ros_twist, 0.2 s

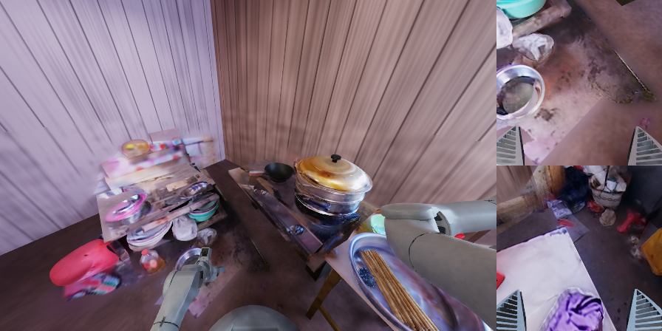R 259 -830 108, 7 -54 -84, -99 -10 -2, 117. L 425 225 -185, 48 0 -88, 0 -100 0, 119. Base. Camera 48 26 674, 87 0 -50, 0 -100 -1

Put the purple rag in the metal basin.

right_twist: {linear: {x: -0.031, y: 0.211, z: -0.111}, angular: {x: 0.45, y: 0.14, z: -0.28}}
right_gripper: {position: 0.118}
left_twist: {linear: {x: 0.000, y: 0.000, z: 0.000}, angular: {x: 0.00, y: 0.00, z: 0.00}}
left_gripper: {position: 0.120}
cmd_vel: {linear: {x: 0.000, y: 0.000}, angular: {z: 0.00}}
